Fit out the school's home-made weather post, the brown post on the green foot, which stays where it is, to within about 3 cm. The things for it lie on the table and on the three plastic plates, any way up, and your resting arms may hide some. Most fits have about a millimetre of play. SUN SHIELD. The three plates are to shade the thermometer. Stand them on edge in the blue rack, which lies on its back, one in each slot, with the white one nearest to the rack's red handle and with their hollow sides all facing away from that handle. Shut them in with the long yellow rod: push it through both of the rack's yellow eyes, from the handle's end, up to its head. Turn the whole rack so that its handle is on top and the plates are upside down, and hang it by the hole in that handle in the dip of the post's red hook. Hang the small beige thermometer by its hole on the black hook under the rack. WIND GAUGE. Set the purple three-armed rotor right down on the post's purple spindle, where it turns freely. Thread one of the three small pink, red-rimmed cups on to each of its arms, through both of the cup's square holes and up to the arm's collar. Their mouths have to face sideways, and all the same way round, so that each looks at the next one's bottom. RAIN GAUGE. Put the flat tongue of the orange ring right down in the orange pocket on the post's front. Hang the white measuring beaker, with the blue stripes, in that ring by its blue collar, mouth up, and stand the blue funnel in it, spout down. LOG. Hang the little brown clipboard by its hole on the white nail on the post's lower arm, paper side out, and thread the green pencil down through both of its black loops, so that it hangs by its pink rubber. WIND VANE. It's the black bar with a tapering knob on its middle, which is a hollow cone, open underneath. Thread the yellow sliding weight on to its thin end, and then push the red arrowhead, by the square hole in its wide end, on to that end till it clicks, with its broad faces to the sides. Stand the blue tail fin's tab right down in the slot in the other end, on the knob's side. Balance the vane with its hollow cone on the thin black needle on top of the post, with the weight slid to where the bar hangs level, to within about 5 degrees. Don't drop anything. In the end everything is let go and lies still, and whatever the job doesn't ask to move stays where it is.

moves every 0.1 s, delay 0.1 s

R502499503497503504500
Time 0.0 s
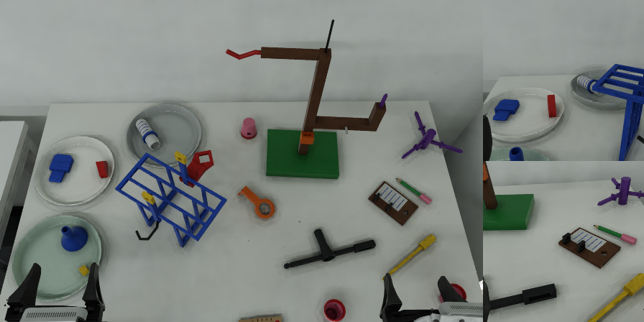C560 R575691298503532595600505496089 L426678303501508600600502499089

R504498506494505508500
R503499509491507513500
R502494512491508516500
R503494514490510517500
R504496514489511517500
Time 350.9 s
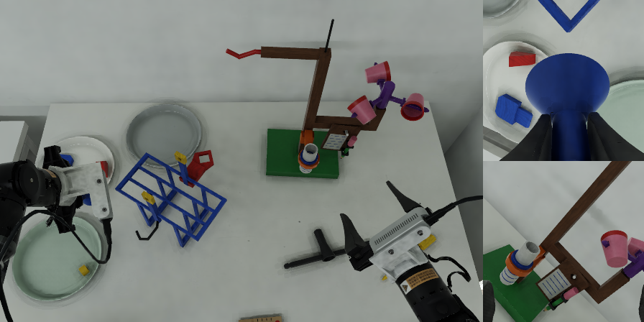C560 R550660323470519594571438535083 L427678338505591541520539410019

R480486508510490492500 L532470521513495483490
R481484509510491492494 L536469520513496481490
R482484510511491491494 L539467520512496480490
R485485510510493492500 L536469518511497481490
R483484510511492492500 L539470519510496480490
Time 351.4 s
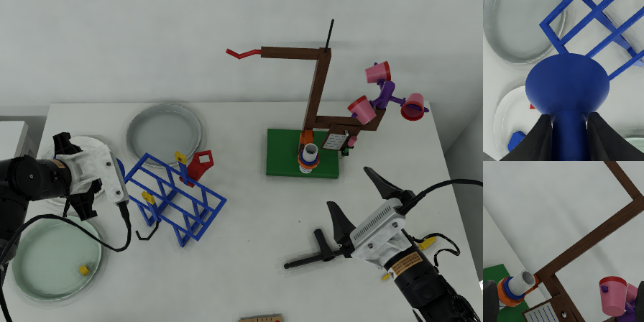C560 R543657328461514591556425536078 L439669342520584550532543415019

R481484510511490492500 L542472519508497477490
R483484508510491494500 L538475518507497479490
R482484507511490494500 L539474516505497478490
R481484507511490494500 L542473515504497478490
R483484507510491495500 L540473514504498479490
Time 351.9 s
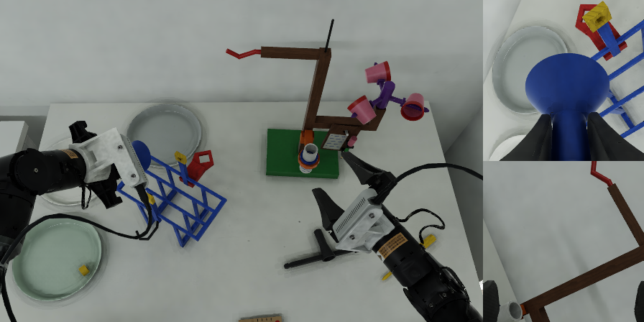C560 R536654333451510586542416533078 L452662345536576554542538418019

R482482507511491495500 L542471513503498477490
R481481508512490495500 L544469511502498475490
R484483506511491496500 L538472510501497477490
R483482507512490496500 L540471509500497476490
R481480508513489496500 L542469509498497474490
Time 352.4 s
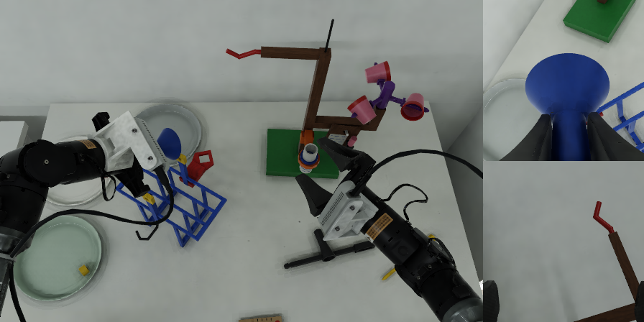C560 R527651338439505579529408528078 L465655346552568552549527417019

R486481505510492498500 L535473509499498478490
R484480505511491498500 L537471507497498476490
R483478506513489498500 L540469506496498474490
R488480505511492499500 L532472506497497478490
R489480504510492500500 L531472506496497478490
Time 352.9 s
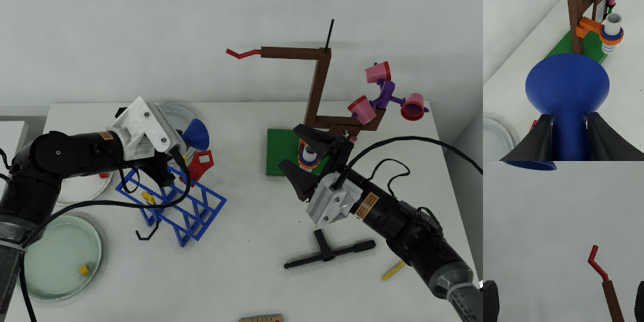C560 R519648342426500568518403519078 L478650346566558548553509416019

R489479504510492501500 L530472505496497478490
R490479504510492502500 L531472504495498478490
R492479503510494502500 L528473504495498479490
R494479502509496502500 L524474504496498481490
R497479502508497503500 L520476504496498483490
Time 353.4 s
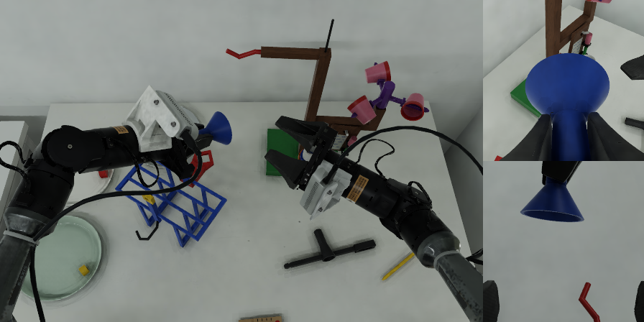C560 R512646345417495556513401511078 L487645346575550544554493416019

R498479501506498503500 L518476504497498484490
R500480500505499504500 L516477503498498485490
R501480500505500504500 L515478503498498486490
R500479500506500504500 L514480504497497486490
R500478501507499503500 L514481505495497485490
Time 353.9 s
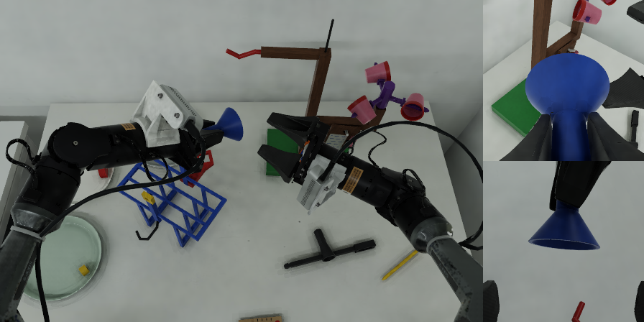C560 R509645346413493549512401507078 L491643346579545542553484417019

R500478500506500503500 L513481505496497486490
R503479499505501503500 L511481504498497488490
R505481499503503503500 L509481503499498490490
R505481499503504504500 L507481503500498491490
R506481499502504504500 L507482503500498491490
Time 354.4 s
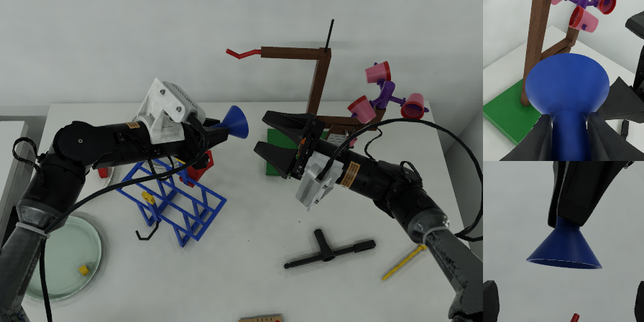C560 R508644346411492545510401503078 L493643347580543541554478419019

R506481499502504504500 L506483502500498491490
R505482499502504504500 L506483502500498491490
R505486500501503503500 L506485502500499492490
R503493501500502502500 L504489501501499495490
R502499501 L503493500500500497490
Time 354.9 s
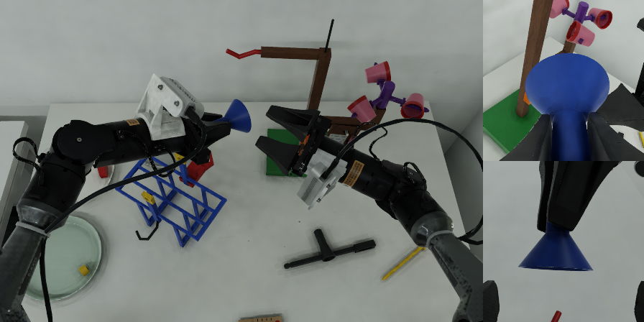C560 R509639346412488546514401500078 L495640347582538542554475420019

L501498500
hold
hold
hold
hold
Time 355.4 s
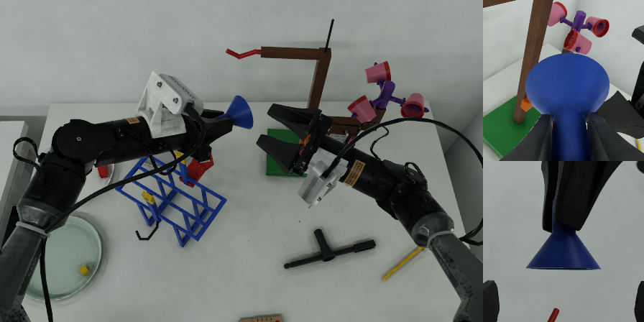C560 R509639346413488547514401500078 L495638347583537543553473420019

R493501503
R485500506499500500500
R481499508
R479499510499499501500
R481499509
R483499508
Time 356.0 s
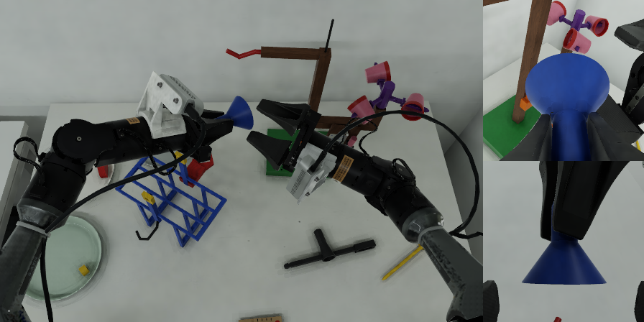C560 R504639349413488548515401502078 L495639347583537542553473420019

R485498506
R489498503
R490498503
R490498503
R489497504502498499500
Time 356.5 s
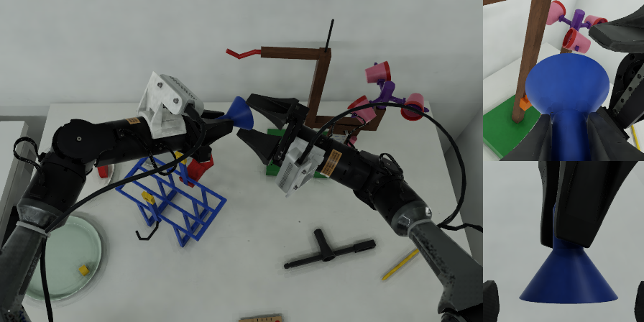C560 R501639351413488548515401503078 L495639347583537542553473420019

R489497503
R492497501
R494498498502498500500
R496498498502498500500
R495499497502498499500
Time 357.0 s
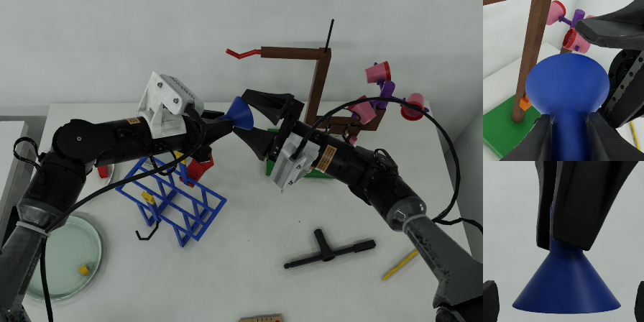C560 R499638353413488548515401502078 L495639347583537542553473420019

R495498497502498499500
R496498497502498500500
R496498497502498500500
R496498497502498499500
R496498497
R497498497
R498500498
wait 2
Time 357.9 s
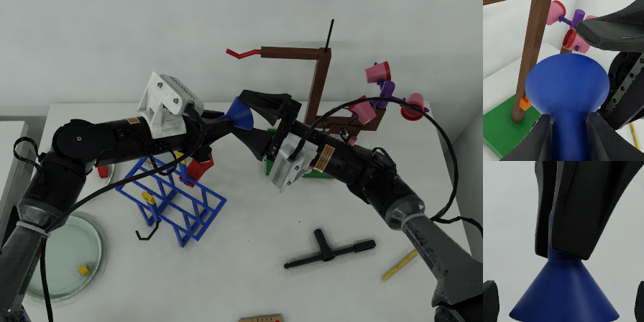C560 R498638352412488546514401501078 L495639347583537542553473420019

hold
hold
R501500501500500500468
R501499501500500501468
R501499500500500501481
R501499500500500501490
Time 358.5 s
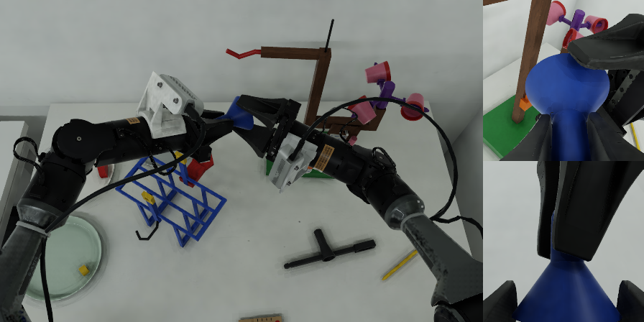C560 R498638352412488546514401501057 L495639347583537542553473420019

R501499500500500501490
R501499500500500500490
L500500500500500500518
L500500500500500500518
L500500500500500500513
hold
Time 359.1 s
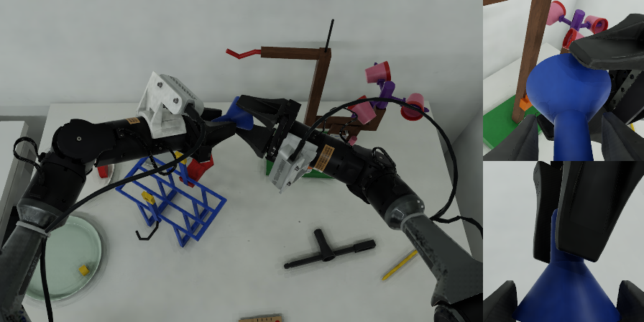C560 R498638352412488546514401501057 L495639347583537542553473420035

hold
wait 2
L493497495
L487495491
L484493489
L484492488
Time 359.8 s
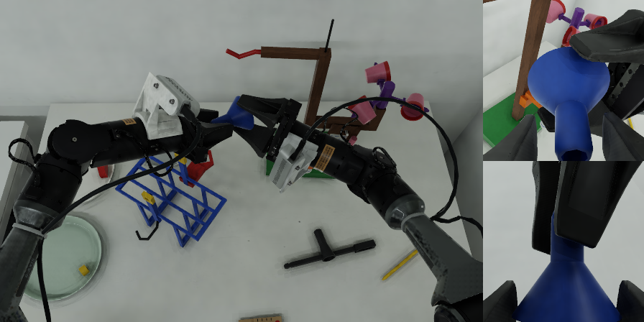C560 R498638352412488546515401501057 L493638346583537542553473420036

L487494490
L490496492
L491496494
L491496496
L491496496
